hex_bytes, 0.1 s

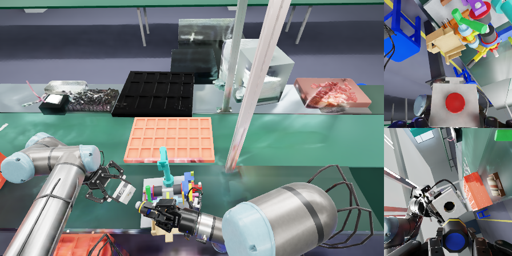R -148 682 264, -97 -5 25, -14 94 -32, 37. L -238 668 319, 81 52 -28, 43 -20 88, 61. Camera 974, 0 73 68, 100 0 0

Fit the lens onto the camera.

8037FF80C800800800FFF8037F48017FB7F57EFC3D
